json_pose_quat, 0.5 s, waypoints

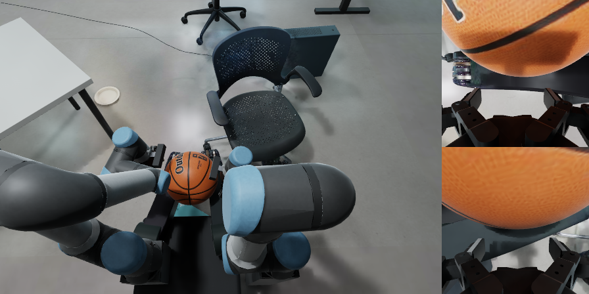R 295 -56 608, 6 20 -98, 98 -21 1, 85. L 360 219 637, 4 -21 -98, -99 15 -8, 85. Camera -123 -32 1622, 51 -2 -86, -3 -100 0
{"right": {"position": [0.295, -0.056, 0.608], "rotation": [0.062, -0.773, -0.625, -0.087], "gripper": 0.085}, "left": {"position": [0.360, 0.219, 0.637], "rotation": [0.050, 0.646, -0.756, 0.094], "gripper": 0.085}}

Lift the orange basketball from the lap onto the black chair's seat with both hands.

{"right": {"position": [0.295, -0.055, 0.609]}, "left": {"position": [0.353, 0.221, 0.625], "rotation": [0.055, 0.623, -0.774, 0.101]}}
